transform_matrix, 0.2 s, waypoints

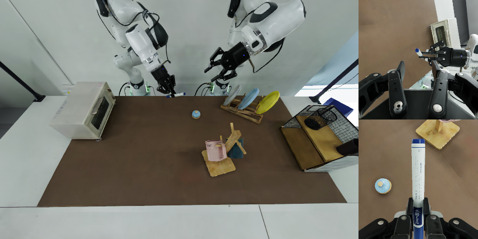R 461 -53 294, 28 50 -82, 84 -54 -4, 14. L 499 113 442, 7 -74 -67, -27 -66 70, 50. Camera 1009 -38 799, -60 2 -80, 2 100 1
right matrix: 0.468 0.838 0.280 0.461 0.676 -0.544 0.497 -0.053 0.569 -0.043 -0.821 0.294; gripper: 0.014
left matrix: 0.960 -0.273 0.069 0.499 -0.135 -0.661 -0.738 0.113 0.247 0.699 -0.672 0.442; gripper: 0.050

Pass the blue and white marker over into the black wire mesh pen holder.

right matrix: 0.384 0.880 0.279 0.464 0.668 -0.474 0.574 -0.017 0.638 -0.034 -0.770 0.328; gripper: 0.000
left matrix: 0.960 -0.272 0.073 0.498 -0.129 -0.654 -0.745 0.112 0.250 0.705 -0.663 0.443
